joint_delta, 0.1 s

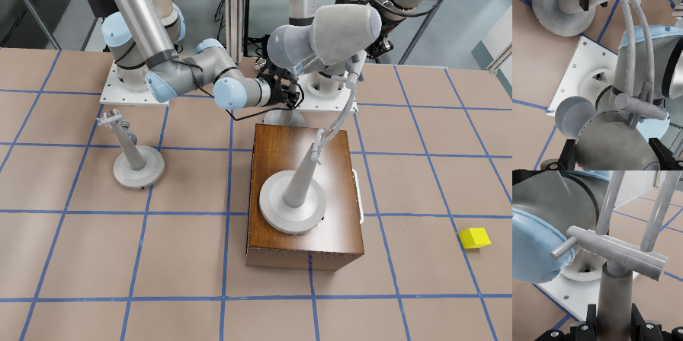R joints 124 -73 116 -120 -31 -105, 198 198 170, -56 66 -50, 76 64 0, 30. L joints -71 -65 -105 -127 100 79, 192 348 357, -50 2 -87, -78 -46 43, 67. Camera 869 26 825, -50 6 -87, 1 100 7

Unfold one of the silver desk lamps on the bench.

R500500500500500500470 L448491528482508424461
